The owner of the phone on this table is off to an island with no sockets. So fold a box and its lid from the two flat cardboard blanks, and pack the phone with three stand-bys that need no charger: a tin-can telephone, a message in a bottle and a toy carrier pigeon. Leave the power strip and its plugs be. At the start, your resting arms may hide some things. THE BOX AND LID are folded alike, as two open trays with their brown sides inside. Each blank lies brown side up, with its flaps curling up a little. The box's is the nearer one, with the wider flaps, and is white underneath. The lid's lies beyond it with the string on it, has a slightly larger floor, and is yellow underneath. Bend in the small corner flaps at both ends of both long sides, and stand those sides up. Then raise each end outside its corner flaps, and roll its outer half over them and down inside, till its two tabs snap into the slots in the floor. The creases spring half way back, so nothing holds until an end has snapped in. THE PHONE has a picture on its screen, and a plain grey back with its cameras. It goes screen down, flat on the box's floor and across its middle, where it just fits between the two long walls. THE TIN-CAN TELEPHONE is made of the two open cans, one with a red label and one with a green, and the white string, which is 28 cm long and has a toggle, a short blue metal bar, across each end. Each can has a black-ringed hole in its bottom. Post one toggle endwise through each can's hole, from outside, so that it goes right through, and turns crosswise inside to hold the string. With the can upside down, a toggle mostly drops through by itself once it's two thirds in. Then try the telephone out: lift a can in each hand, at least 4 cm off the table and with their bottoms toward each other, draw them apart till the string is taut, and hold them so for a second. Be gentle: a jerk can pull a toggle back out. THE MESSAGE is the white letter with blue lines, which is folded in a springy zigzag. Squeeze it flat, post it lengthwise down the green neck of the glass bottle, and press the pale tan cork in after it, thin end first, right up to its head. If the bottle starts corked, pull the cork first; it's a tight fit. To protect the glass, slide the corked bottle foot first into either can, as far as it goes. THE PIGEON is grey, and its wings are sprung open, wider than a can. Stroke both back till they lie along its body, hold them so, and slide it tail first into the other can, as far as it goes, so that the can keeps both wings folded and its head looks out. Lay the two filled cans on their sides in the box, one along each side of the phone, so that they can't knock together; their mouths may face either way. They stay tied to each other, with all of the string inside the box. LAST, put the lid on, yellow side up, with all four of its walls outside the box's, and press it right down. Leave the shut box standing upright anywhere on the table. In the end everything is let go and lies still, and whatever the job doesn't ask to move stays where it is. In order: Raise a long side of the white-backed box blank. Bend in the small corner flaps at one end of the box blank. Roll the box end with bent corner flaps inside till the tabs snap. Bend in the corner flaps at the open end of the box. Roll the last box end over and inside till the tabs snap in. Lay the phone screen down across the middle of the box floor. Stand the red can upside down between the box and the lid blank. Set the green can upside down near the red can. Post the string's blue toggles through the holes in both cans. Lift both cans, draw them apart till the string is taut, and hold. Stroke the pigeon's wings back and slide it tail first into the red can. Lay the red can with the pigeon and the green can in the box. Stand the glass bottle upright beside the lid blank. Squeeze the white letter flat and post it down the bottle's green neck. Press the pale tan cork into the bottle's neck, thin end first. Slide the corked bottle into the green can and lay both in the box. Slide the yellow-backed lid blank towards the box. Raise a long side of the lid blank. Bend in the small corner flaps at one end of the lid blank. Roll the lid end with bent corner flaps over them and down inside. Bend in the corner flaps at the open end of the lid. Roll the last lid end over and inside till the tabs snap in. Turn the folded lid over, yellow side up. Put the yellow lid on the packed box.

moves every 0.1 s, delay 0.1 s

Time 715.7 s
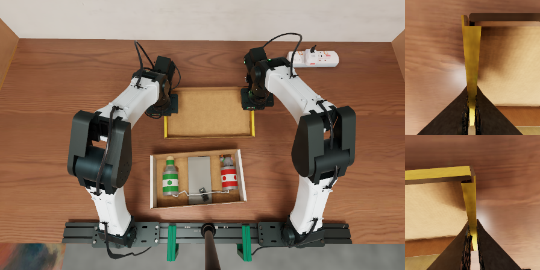C572 R546686340503599512600497502009 L468689337500598520600499502009

R494472497524501500492 L494473500525499502493
R494473496524500500492 L493474498525499502493
R494475495524500500492 L493476497524499501493
R494476494524500500492 L494478496525499501493
R495478492524500500492 L494480494524499501493
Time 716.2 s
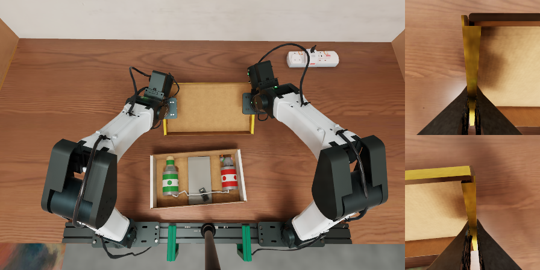C572 R545680340502591542600497501009 L467683338500587549600499502009

R495479491524500500492 L494481492524499501493
R495481489524500500492 L494483492523499501493
R495483489524500500492 L493485491523498501493
R495484489523500500492 L493486490523498501493
R495486488523500499492 L493489488522498500493
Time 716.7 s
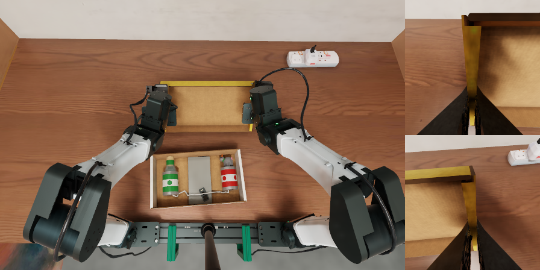C572 R544675337502568573600498499009 L467677338498562579600500502009

R495487488523500499492 L493490488522499500493
R496489487523500499492 L494492487522499500493
R497491487523500499492 L495496487521499500493
R499495487520500498492 L497502488519499499493
R497501490512499498492 L496508488510499499493
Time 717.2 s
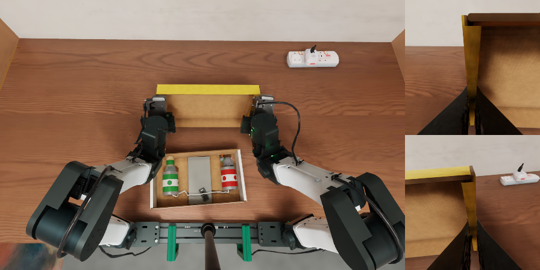C572 R544671334503537593600500497009 L466672336498529596600501502009

R495505492507499498492 L494511489506499499493
R494502496508498499492 L494507491507499499493
R495503496508498499492 L494509491507499499493
R495505495506498499492 L495510491505499500493
R494502497504498499492 L494507492
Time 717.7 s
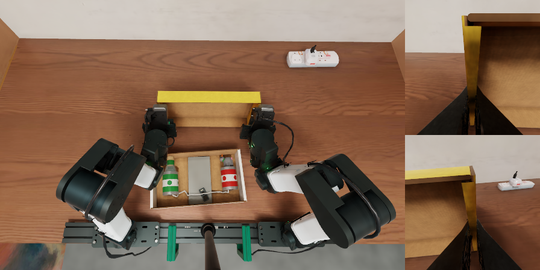C572 R544674332503526597600500497009 L467675335499518598600500501009

R494501498 L494505492
R494500498 L494504492
R494500498 L494505492
R494500498 L494504492
R494500498 L493505492
R493500498 L494504492
R494500498 L494505492
R494500498 L494504492
R494500498 L494504492
R494500498 L494504492
R494500498 L494504492
R494500498 L494505492
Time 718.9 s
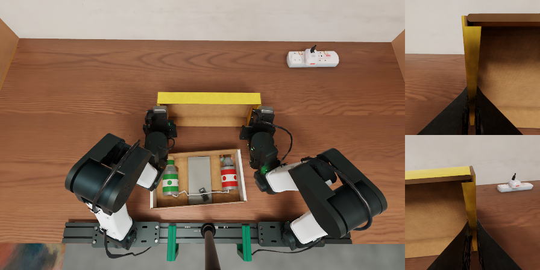C572 R544674332503524597600500497009 L467675335498517599600500502009

R495500499 L494504493
R495500499 L495504494
R495500499 L495504494
R496500500 L495504494
R495500500 L495504494
R495500500 L495504494
R496500500 L496504495
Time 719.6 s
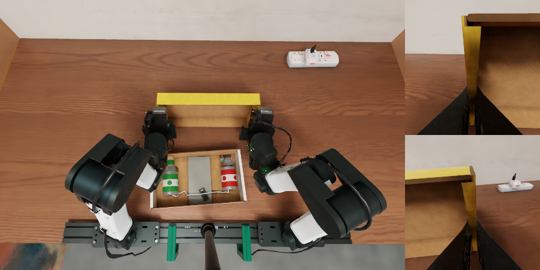C572 R544674332503524597600500497009 L466675334498517599600500502009

R496500500 L496504495
R496500500 L496504495
R497500500 L497504496
R497500500 L497504496
R497500500 L497504497
R497500500 L496505496
R497500500 L495506495
R497500500 L496505496
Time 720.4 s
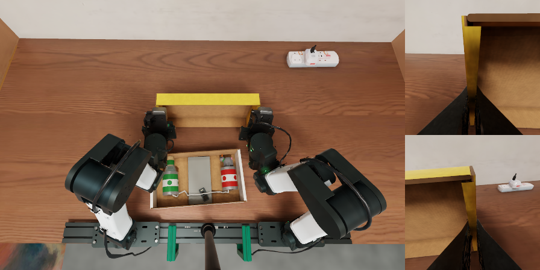C572 R543674332503524597600499497009 L466675333497517599600500503009

L497504498
L498504498
L498504498
L498504498
L498504498
L498504498
L498504498
L498504498
L498504498
L498504498
R500499501500500500528 L498503498499500500529
R500499501500500500528 L498504498499500500529
R500497502501500501519 L498502500499500500519
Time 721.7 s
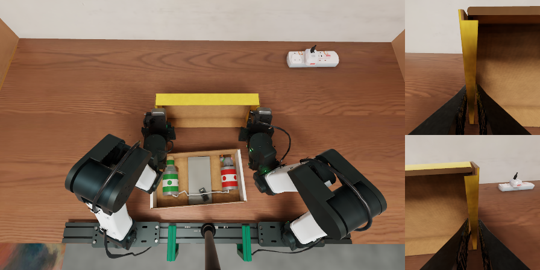C572 R543675331502526597600497499026 L465676333497518598600500503026

R501493502503502503500 L500497503
R502493502503502503500 L500495503
R502492503503503504500 L500492504503500498500
R503492503503503504500 L500492504503500498500
R503492503503503504500 L500492504503500498500
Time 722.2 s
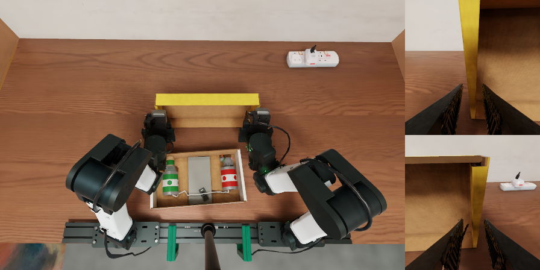C572 R543676331501528596600495500035 L465678332497520598600501503036

R503491503504503504500 L500492504503499498500
R502491503504503504500 L499492504503499498500
R503491503504503504500 L499492504503499498500
R502491503504503505500 L500493504503500498500
R503491503504503505500 L500493504503500498500
R503491503504503505500 L500493503503499499500
R503491503504503505500 L500493503503499499500
R503491503504503505500 L499493504503499499500
R503491503504503505500 L500493504503500498500
R503493503503503504500 L500493503503500499500
R503495502502503503500 L500493503
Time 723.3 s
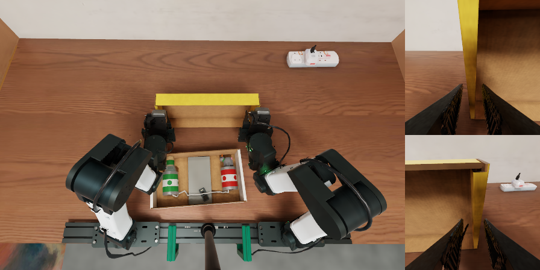C572 R542675331500526597600497500035 L465678332498520598600501502036

R503496502501502502500 L499494503
R503496502501502502500 L499494503
R503496502502502502500 L499494503
R502496502502502502500 L499495503
R503497502501502502500 L499494503
R503498501 L499495503
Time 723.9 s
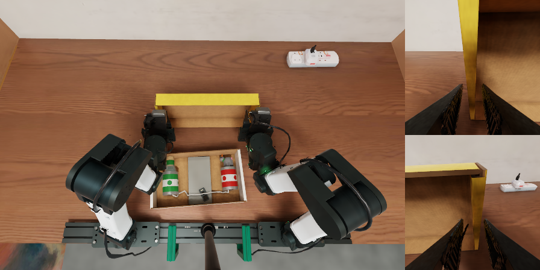C572 R542675331500525597600498500035 L465678332498520598600501502036

R503498501 L499495503
R503498501 L499495503
R503498501 L499495503
R503498501 L499495503
R503498501 L499496503
R503498501 L500497502
R502497501 L500497502
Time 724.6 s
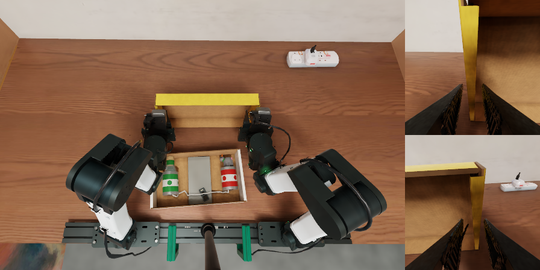C572 R542675331500525597600499500035 L465677332498519598600500502036

R502497501 L500497502
R502497502 L500497502
R502497502 L501497502
R503491489 L500491490
R504485477 L499485477501499499500
R507482469499501502500 L496479469498500497500
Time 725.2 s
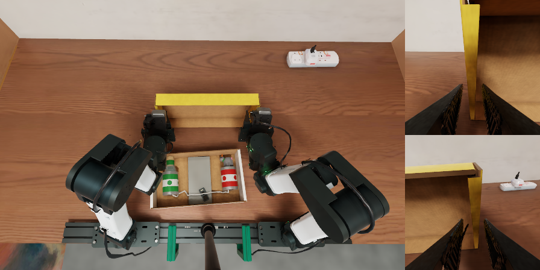C572 R543674330501526597600499500035 L465677331498520598600501502036

R509484469496500503500 L494474469497500495500
R513490480490498506500 L488475480493502491500
R515494491487495510500 L486480489489504488500
R513497500485492513500 L486483496487507485500
R506493505485489516500 L490480502488509483500
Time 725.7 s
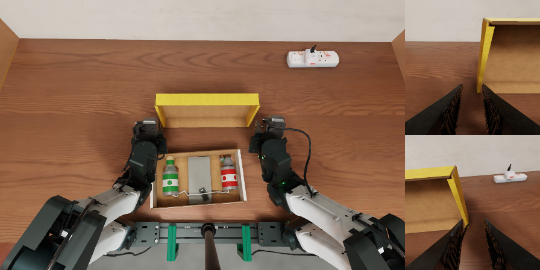C572 R551672319501541591600501498036 L459675319500539592600499501036

R498490509486487517500 L498476508490511481500
R495489510486486518500 L502475509490512481500
R491491511486485517500 L505479509488512482500
R490492511486485517500 L506480511488512483500
R487495512485485516493 L507481513488512484493
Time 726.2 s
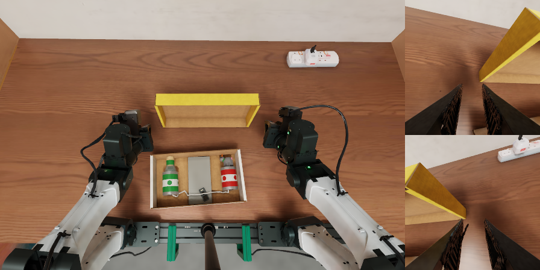C572 R556672321484564575598522502036 L453674318517562576597477498036

R488498511484485515493 L507486514487512485493
R487498513485485515492 L508489514486512485492
R487497514485485515500 L508489515487512486495
R486498514485485515494 L508489516488512486494
R487498515486486515500 L507490517488512487495
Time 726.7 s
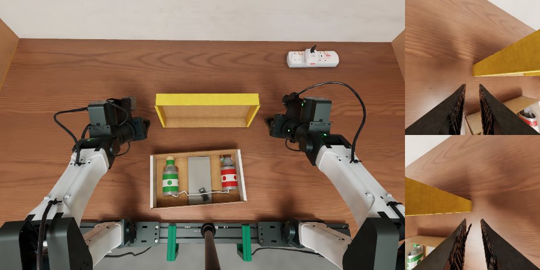C572 R555674323464579550592540502023 L455676321537576553590457499024

R488498516487487515493 L506491517488511487493
R488498516487487515495 L506491517488511487495
R489499516486487515494 L505491517488511487494
R490499516487488516500 L504491518488510487495
R491500517488488516494 L503491519489510486494
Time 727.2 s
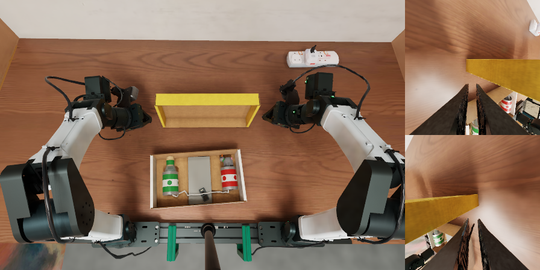C572 R553676326447582522583555497013 L457677325555580524582443505013

R491500517488489516500 L503492519489510486500
R493499515494491512500 L502492516496507490500
R494499514495492512500 L501493515498506491500
R494499512493493512500 L501492512494506490500
R495502514494494512500 L500493514494506491500
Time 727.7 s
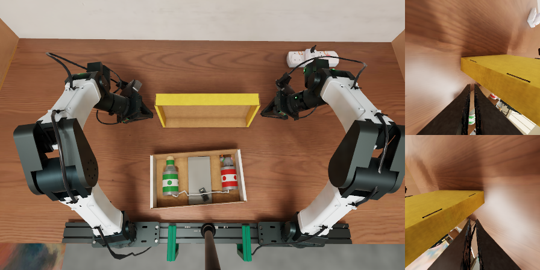C572 R551676330435576501576564492009 L458677328566575504574434511009

R495504513493494512491 L500497514494506491491
R495503512492493512492 L500496513493506490491
R496503514493494512500 L499496515495505490500
R497505513498496510500 L498497513499503493500
R498504510502498507500 L498495509503501495500
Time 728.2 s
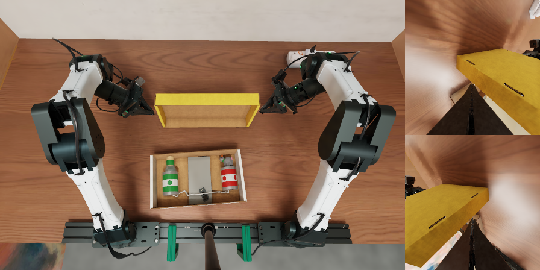C572 R550676332429569486571569485000 L459678331572568488569430517000

R498501507503499506500 L498492507504500497500
R498500506503499505500 L498492505504500497500
R498501505502500505500 L497493505503499498500
R498502505502500505500 L497493505503499498500
R498502505501500505500 L497493505503499498500
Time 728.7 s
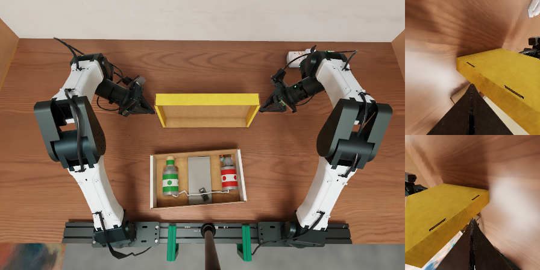C572 R550677333428568485570571487000 L459678332573567488568428516000

R498502504501500505500 L497493505503499498500
R498502505502500505500 L497493505503499498500
R498502505501500505500 L497493505503499498500
R498502504501500505500 L497493505503499498500
R498502504501500505500 L498494504502499498500
R498503504501500504500 L499495502
R499503504501500504500 L501497501
R499503504501500504500 L501498501
R498503504501500504500
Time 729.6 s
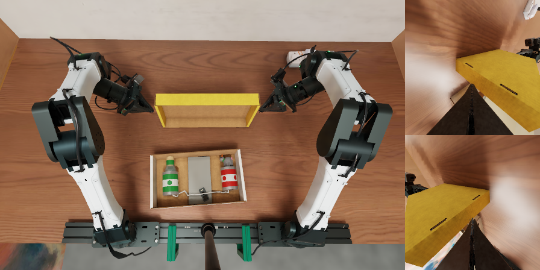C572 R550676333428568485570571487000 L458677333574566490567427515000

R498503504501500504500
R499503504501500504500
R499503504501500504500
R498503504501500504500
R499503504501500504500
R499503504501500504500
R498503504501500504500
R499503504501500504500
R498503504501500504500
R498504506502500506500
R498505506502500507500
R498504505502500505500
R499503504501500504500
R499503504501500503500
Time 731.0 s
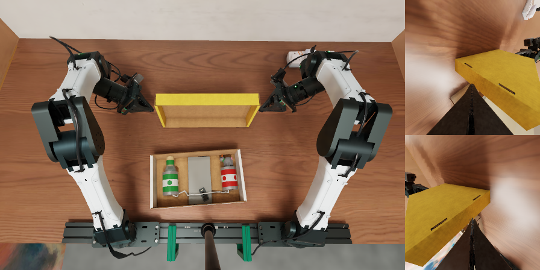C572 R550676333428567486569571488000 L458677333575566490567427515000

R499503504501500503500
R499503504501500503500
R499503504501500503500
R499503504501500503500
R499503504501500503500
R499502503
R499501502
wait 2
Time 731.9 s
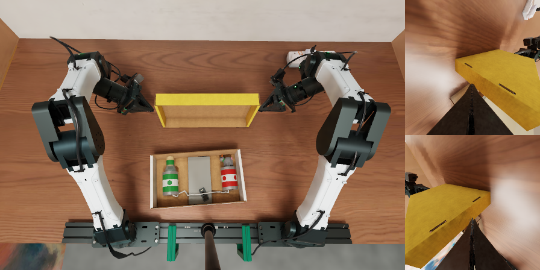C572 R550677333426566486567573488000 L458677333575566490567427515000

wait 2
R497500500 L504500499
R493500499 L508500498500501500500
R492500497 L509500498
R490500495 L510500498
R488499492497500500500 L513500497
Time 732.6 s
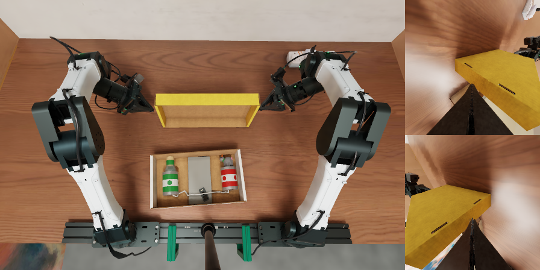C572 R549677335426566488567574489000 L459677333575566490566427515000

R486498491497500501500 L515499496
R484496491497500501500 L515498494
R487495492 L512496494
R487493493 L512495495499500499500
R487492493499500501500 L513493496
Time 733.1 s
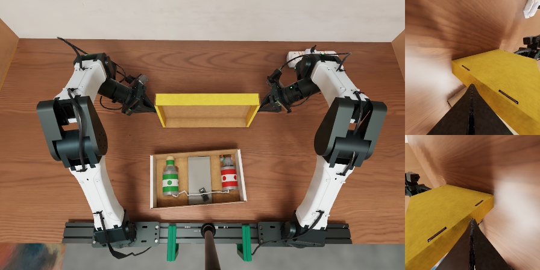C572 R547679334425565487566574488000 L462678333575565489566427515000

R487491493 L512492496501500498500
R489491493 L510493496
R492490494 L507493496
R493490494 L506493496
R493490494 L506493496
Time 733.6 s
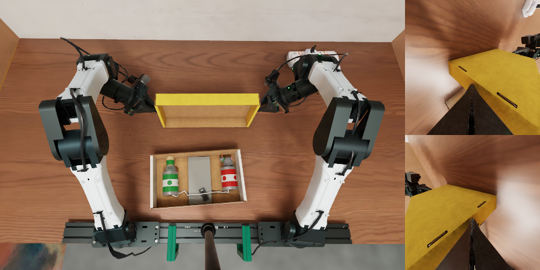C572 R545679334424564486565575488000 L464678333576564489565426515000

R493490494 L506493496
R493490494 L506493496
R493490494 L506493496
R493491495 L506492496
R494493497 L506492496
R494496497 L506492497
R494498497 L506492497
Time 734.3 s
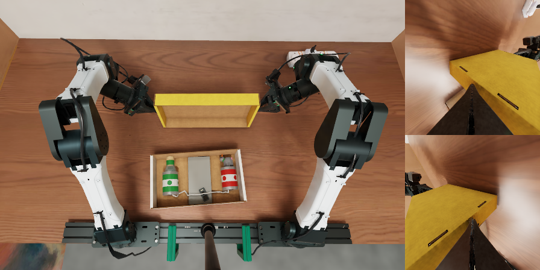C572 R545677333425565487566574487000 L464678333576564489565426515000

R494498498 L506492497
R494497498 L506491497
R494497498 L506491497
R494497499 L506491497
R494497499 L506491497
R494497499 L506491497
R494498499 L506491497
R494497499 L506491497
R494497499 L506492499
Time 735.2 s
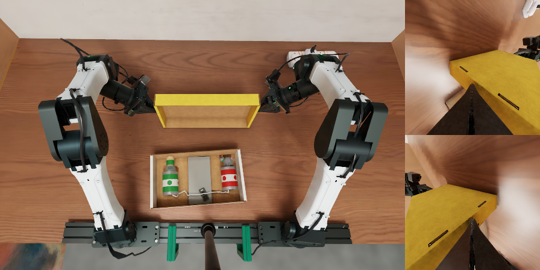C572 R545677333425565487566574487000 L464678332575565489566426515000

R494497499 L505493500
R494497499 L505496500
R494497499 L505497500
R494497499 L505497500
R494497499 L505497500
R487494498500498504500 L511494500500501497500
R481492498500498506500 L518492500500501495500
R482486499508498507500 L517486499508501495500
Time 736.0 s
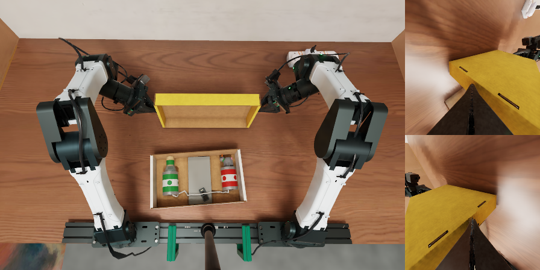C572 R545677333425565486566574487000 L464677332575565490566426515000

R483480499516498507500 L517479499516501495500
R483478497521498506500 L517477496521501495500
R483478495523498506500 L517478496523501495500
R482485493521498506500 L517486494521502495500
R482491491519497506500 L517491492519502496500
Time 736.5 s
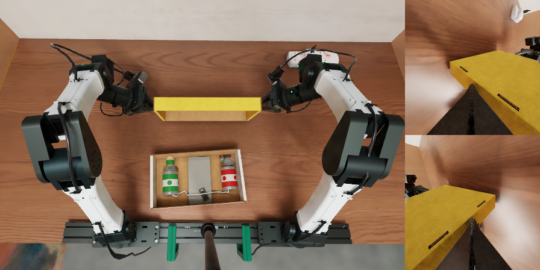C572 R545673334427568507569572510000 L464673333572568511569428492000

R482495490518497505500 L518495491518502496500
R482496490518497505500 L518495490518502496500
R481497489518497504500 L518497490518503497500
R481499488518497504500 L518499489517503497500
R481501487518497504500 L519502488517503498500
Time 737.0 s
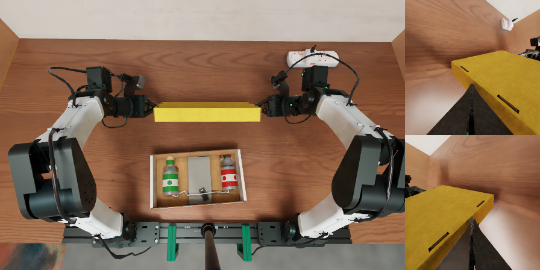C572 R545674334430564532572561533000 L463673333568564536573439470000

R481503486517496504500 L519504487517503498500
R481506485517496503500 L519507486517503497500
R481508485517496503500 L519509486517504497500
R481512484516496503500 L520512485516504497500
R481515483515496504500 L520514484516504498500
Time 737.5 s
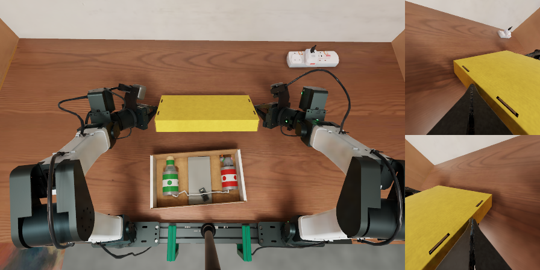C572 R545675334435554553576545548000 L463675333563553557578455456000

R481517483515496503500 L520516483515504498500
R480519482515495503500 L520519483515505498500
R480527482513495503500 L521526484514505498500
R481537480510495502500 L521537482511505499500
R480541481502493503500 L521540482502507498500
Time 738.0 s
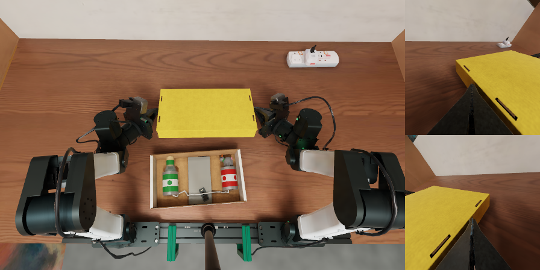C572 R545678334440529575580520556000 L463677332556528578583480448000

R480538483495492503500 L520538484495508498500
R480529486494491503500 L520528488495509498500
R480519487496490503500 L521519489497510498500
R480518487495490503500 L521518488496510497500
R480517488495490503500 L521518489496510497500
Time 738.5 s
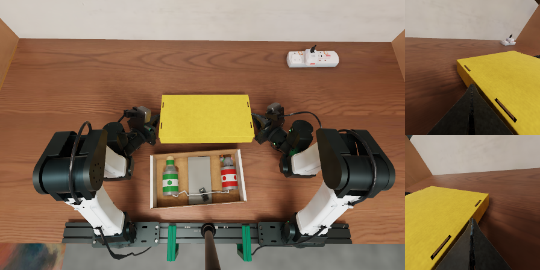C572 R545686333442530575581520555000 L463685331554529579584480450000

R480518488496490503500 L521519489496510497500
R480518489496490503500 L521519489496511497500
R479518489496490503500 L521519490496511497500
R479514490496490503500 L521515490496511497500
R479512490496490504500 L520511491497511497500
